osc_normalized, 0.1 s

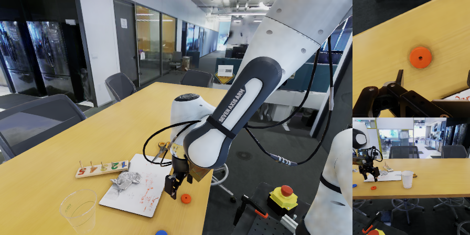R 384 97 58, -1 -1 -100, -2 100 -1, 87. Camera 115 451 547, 59 -68 -42, -74 -67 3

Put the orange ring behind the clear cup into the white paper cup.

[-0.006, -0.015, -0.024, -0.001, 0.001, -0.004, -1.00]
